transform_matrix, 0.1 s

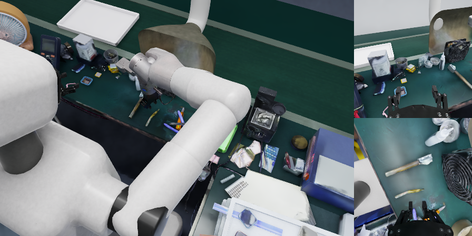R 428 10 93, 16 11 -98, 94 -32 12, 21. L 362 329 139, 93 -26 -27, -28 -96 -3, 70. Camera -62 -342 966, 46 23 -86, 43 -90 -1
right matrix: 0.303 0.940 0.157 0.428 0.941 -0.321 0.107 0.010 0.151 0.116 -0.982 0.093; gripper: 0.021
left matrix: 0.254 -0.281 0.926 0.362 -0.103 -0.959 -0.263 0.329 0.962 -0.028 -0.272 0.139; gripper: 0.070

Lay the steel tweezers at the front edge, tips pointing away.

right matrix: -0.096 0.992 0.081 0.423 0.990 0.087 0.107 -0.051 0.099 0.090 -0.991 0.077
